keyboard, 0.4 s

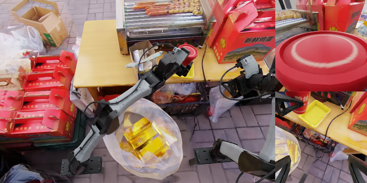R 388 576 374, -25 72 64, 88 -10 47, 97. L 218 638 536, 68 21 70, 72 2 -70, 87. Camera 816, -2 88 48, 100 2 0

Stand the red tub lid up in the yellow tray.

L> d9 f36 w14 x5
